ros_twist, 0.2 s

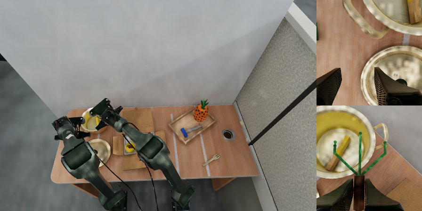R 390 217 126, 43 26 -86, 69 -71 13, 14. L 283 383 81, 8 7 -99, 11 -99 -7, 45. Camera -122 -37 1001, 56 -2 -83, -3 -100 0

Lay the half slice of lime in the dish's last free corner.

right_twist: {linear: {x: 0.021, y: 0.077, z: 0.003}, angular: {x: 0.09, y: 0.08, z: 0.03}}
right_gripper: {position: 0.009}
left_twist: {linear: {x: 0.039, y: 0.073, z: -0.012}, angular: {x: 0.02, y: -0.03, z: -0.07}}
left_gripper: {position: 0.046}
